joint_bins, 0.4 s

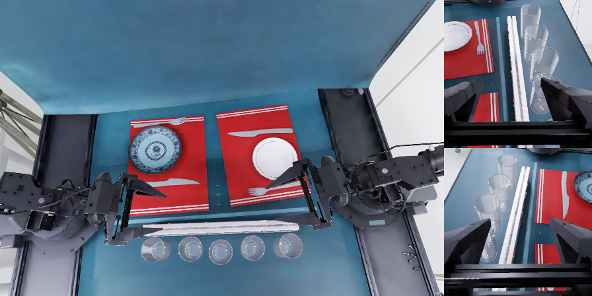R joints 8 -41 57 1 7 -1, -42 -141 249, -11 91 -40, 99 13 2, 67. L joints -8 -39 56 4 9 -5, -40 136 235, -11 -89 -45, -99 12 0, 67. Camera -156 -8 870, 38 -3 -92, -8 -100 0

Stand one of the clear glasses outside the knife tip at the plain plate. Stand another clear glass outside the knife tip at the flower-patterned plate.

142 162 100 133 173 124 255 116 163 98 120 172 138 255
